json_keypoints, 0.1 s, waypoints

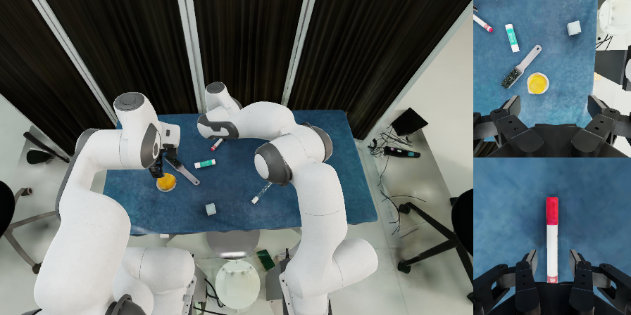R 616 78 46, -2 -1 -100, -61 -79 2, 41. L 336 252 324, 2 -1 -100, -100 -1 -2, 85. Camera -89 13 1160, 47 -1 -88, -1 -100 1
{"right": {"points": [617.9, 78.3, 166.3, 634.2, 102.0, 45.9, 596.9, 53.2, 46.9]}, "left": {"points": [334.4, 252.8, 443.9, 284.0, 251.5, 323.1, 388.9, 252.8, 324.8]}}

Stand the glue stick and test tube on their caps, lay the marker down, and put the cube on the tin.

{"right": {"points": [618.4, 76.7, 145.5, 636.9, 100.9, 25.5, 599.6, 52.3, 25.6]}}
